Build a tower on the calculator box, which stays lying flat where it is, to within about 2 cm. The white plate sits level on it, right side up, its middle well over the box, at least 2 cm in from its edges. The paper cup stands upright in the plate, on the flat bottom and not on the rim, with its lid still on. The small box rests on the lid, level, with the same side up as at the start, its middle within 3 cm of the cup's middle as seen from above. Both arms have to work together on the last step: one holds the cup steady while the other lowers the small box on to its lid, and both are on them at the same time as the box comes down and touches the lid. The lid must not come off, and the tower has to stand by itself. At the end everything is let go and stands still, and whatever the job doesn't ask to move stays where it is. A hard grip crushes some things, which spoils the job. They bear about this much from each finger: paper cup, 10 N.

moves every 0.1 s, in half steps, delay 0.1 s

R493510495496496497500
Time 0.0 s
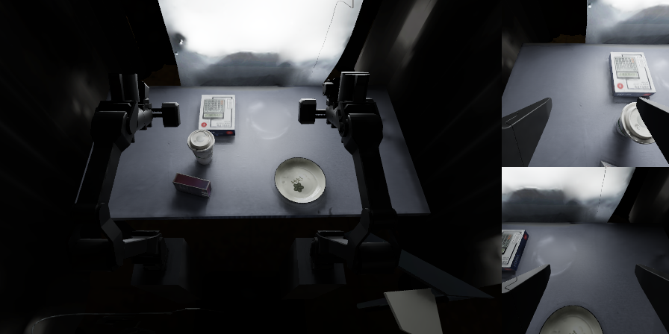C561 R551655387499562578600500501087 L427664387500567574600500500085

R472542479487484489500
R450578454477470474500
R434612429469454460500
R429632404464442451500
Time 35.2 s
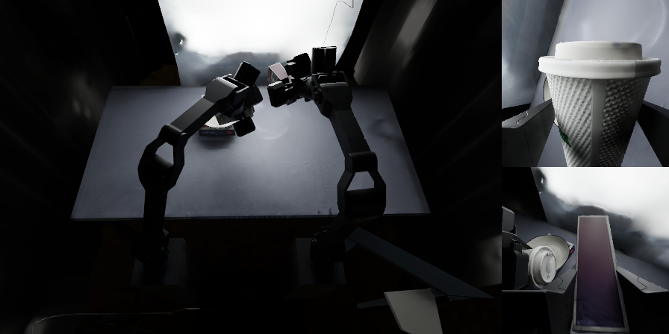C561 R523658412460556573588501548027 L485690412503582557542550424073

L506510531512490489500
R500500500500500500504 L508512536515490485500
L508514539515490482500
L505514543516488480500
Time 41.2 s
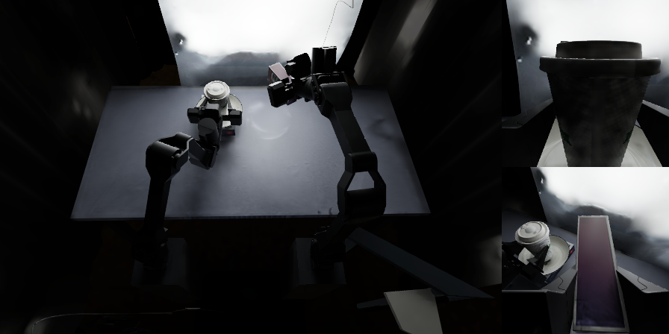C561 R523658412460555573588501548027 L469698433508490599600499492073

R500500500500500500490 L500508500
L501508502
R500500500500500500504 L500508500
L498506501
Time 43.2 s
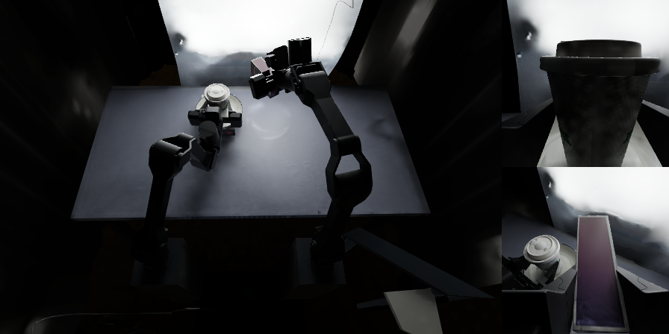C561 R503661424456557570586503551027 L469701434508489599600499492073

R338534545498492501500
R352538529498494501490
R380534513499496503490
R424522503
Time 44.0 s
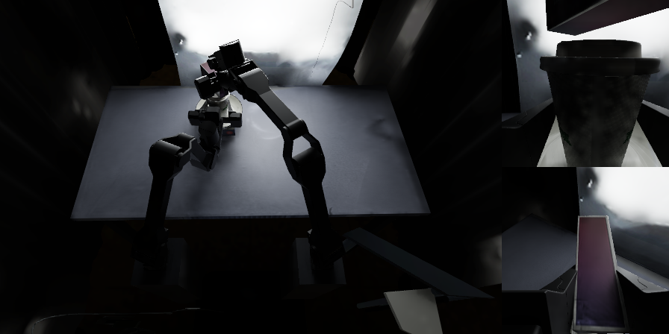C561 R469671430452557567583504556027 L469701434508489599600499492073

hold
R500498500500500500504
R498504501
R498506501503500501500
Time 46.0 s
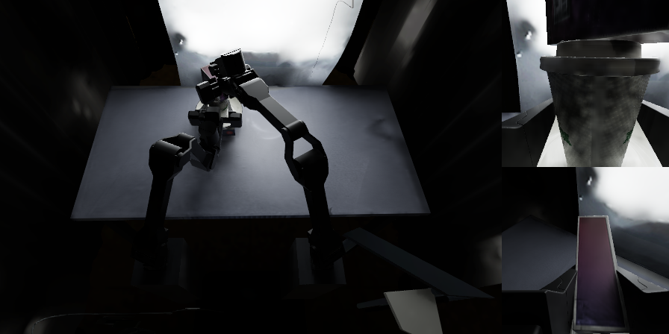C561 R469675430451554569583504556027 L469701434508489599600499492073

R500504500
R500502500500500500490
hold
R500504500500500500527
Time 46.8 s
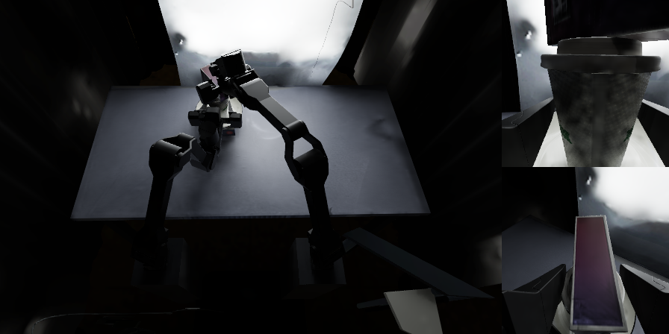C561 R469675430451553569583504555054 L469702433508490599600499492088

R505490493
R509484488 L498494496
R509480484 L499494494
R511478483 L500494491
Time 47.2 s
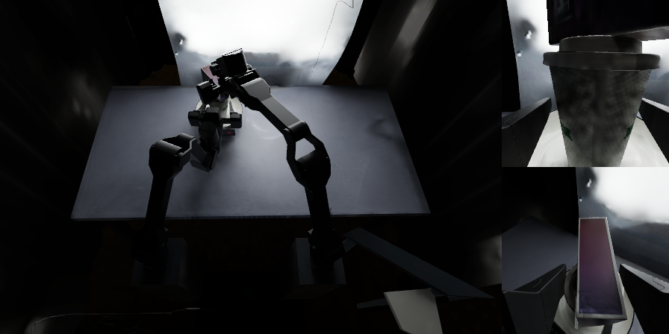C561 R470672428451553569583504555054 L469701433508490599600499492086

R508486489 L502496495
R509486488 L499494494
R511480487 L500494491
R511478483 L499492489
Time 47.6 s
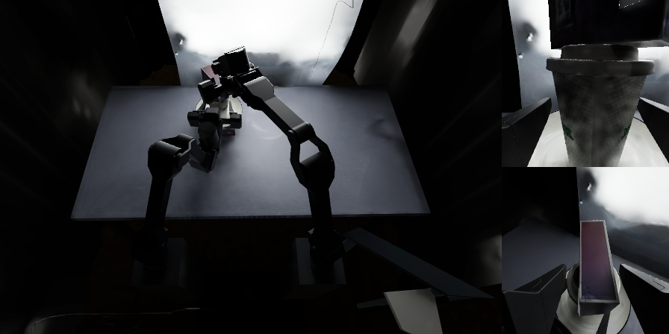C561 R472669426451553569583504555054 L469700431508490599600499492086

R512478484 L498492488500502500500
R511480483 L500492488
R511476483 L499492489
R514476483499502498500 L499492489
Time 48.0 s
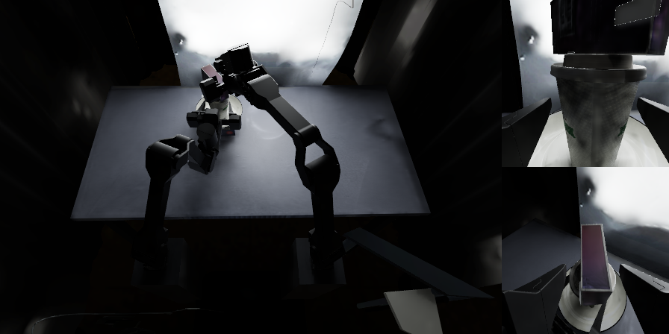C561 R474664422451553569583504555054 L468698429509490599600499491086

R510484490 L500494491
R516470480 L497474461500502500500
R524452464 L496452427498506501500
R521464472 L495460441
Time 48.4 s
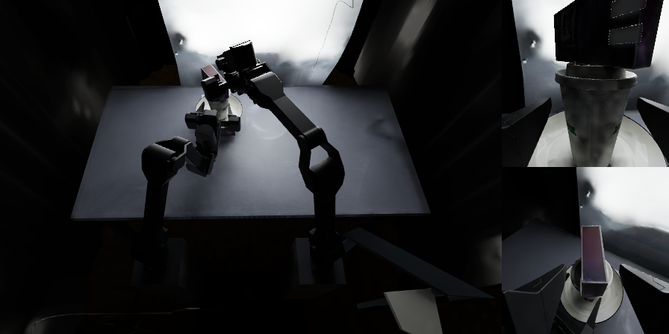C561 R477658418452554569583504555054 L468693422511490599599499489086

R509482488 L498482471
R504496498 L499494489
R503496496 L499494489
R503494496 L500496491
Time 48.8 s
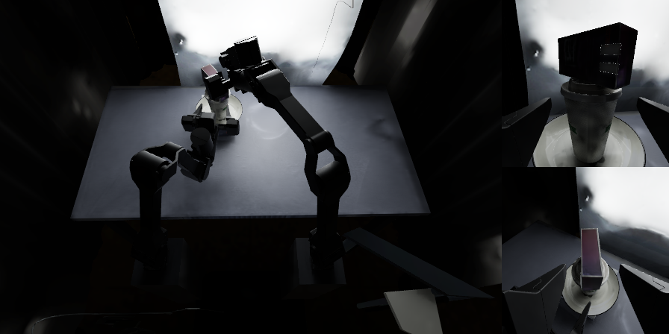C561 R479655416452554569584504555054 L468690418512490599599499488086

R503496496 L500494491
R503496496 L500496491
R503496496 L498496492
R503496496 L501496493
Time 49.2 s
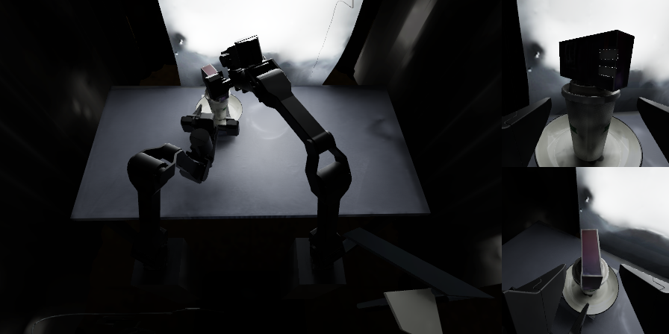C561 R479654416452554570584504555054 L467689416512490599599499488086

R503498496 L499492494
R501496497 L499494494
L501496493
L498496492
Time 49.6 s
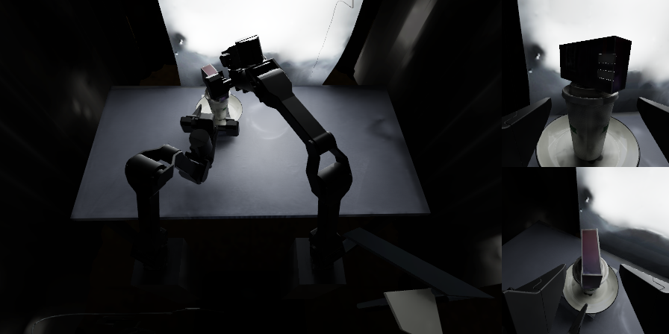C561 R479653415452554570584504555054 L467688415512490599599499488086

L498494492
L498494492
L502496495
hold
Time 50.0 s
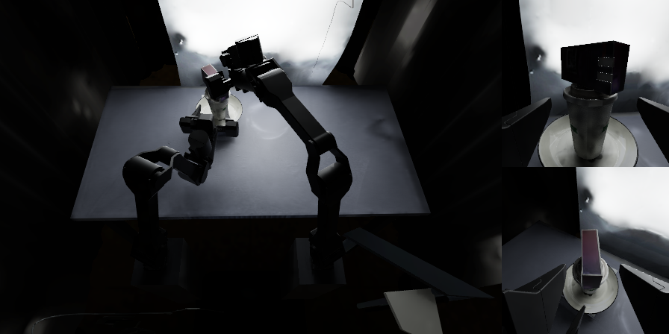C561 R479654415452554569584504555054 L467687413512490599599499488086

hold
hold
hold
hold
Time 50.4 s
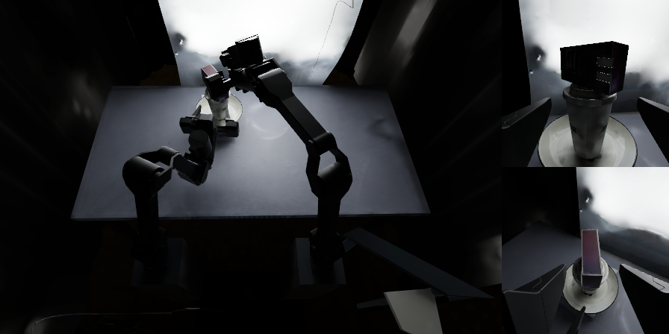C561 R479653415452554569584504555054 L467687413512490599599499488086

hold
hold
hold
hold
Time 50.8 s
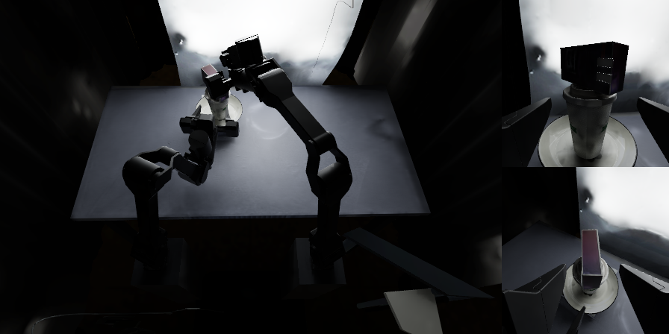C561 R479653415452554570584504555054 L467687413512490599599499488086

hold
hold
hold
hold
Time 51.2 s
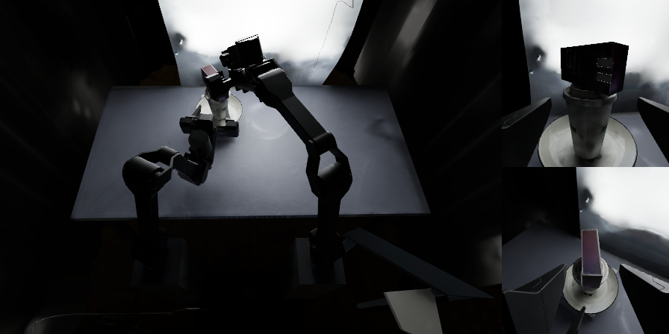C561 R479653415452554570584504555054 L467687413512490599599499488086

done
